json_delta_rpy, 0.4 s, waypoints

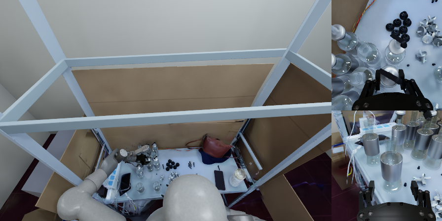R 267 85 90, 47 84 -26, 87 -49 0, 68. L 474 222 161, 24 -62 -75, -93 -36 0, 33. Camera -47 78 1229, 71 -1 -71, -4 -100 -2

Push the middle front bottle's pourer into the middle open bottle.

{"right": {"position": {"x": 0.3, "y": 0.8, "z": 0.2}, "grip": 1.00}, "left": {"position": {"x": -1.9, "y": 4.1, "z": -10.0}, "rotation": {"roll": 0.4, "pitch": 0.6, "yaw": 0.0}, "grip": 0.00}}
